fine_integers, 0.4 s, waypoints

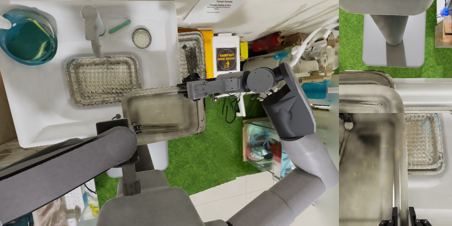R 375 -153 152, -7 58 -81, 100 6 -5, 16. L 251 37 150, -14 -4 -99, -7 100 -4, 19. Camera 397 20 738, -17 -21 -96, -4 -97 22
37472,-15283,15200,-17937,-18851,-5344,1619,25077,3671,14985,993,-29983,608,1871

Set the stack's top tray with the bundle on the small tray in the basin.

41928,-697,15743,-18616,-18357,-5263,0,30824,18930,15414,49,-29858,671,0
